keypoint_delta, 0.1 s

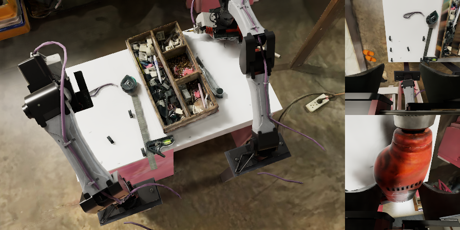R 236 1123 727, -2 100 9, -13 -9 99, 79. L -289 838 290, -15 90 42, 94 0 34, 87. Camera 1151, 0 95 30, 100 0 0

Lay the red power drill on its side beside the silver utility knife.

R499500501502501492500499508 L500500500
